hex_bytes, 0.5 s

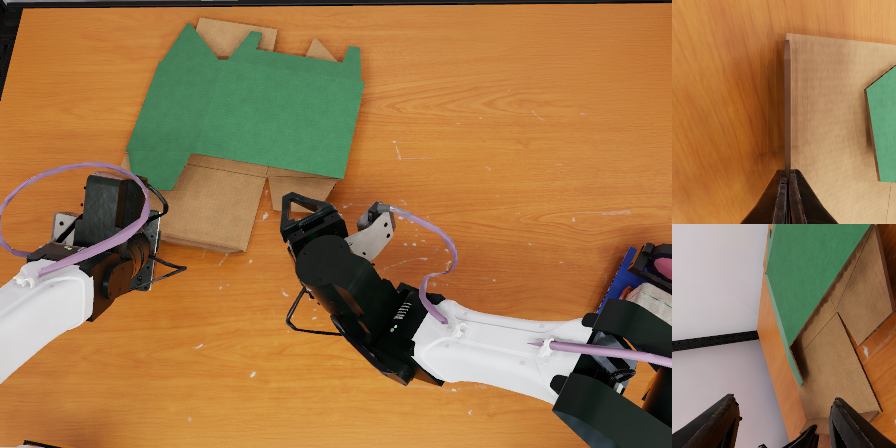R -62 729 325, -44 38 81, 18 92 -34, 49. L -281 823 337, -11 84 53, 17 -51 84, 2. Camera 850, -2 92 40, 100 2 0

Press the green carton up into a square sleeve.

8048078068008008007827AF7C97E28A690C646FFF
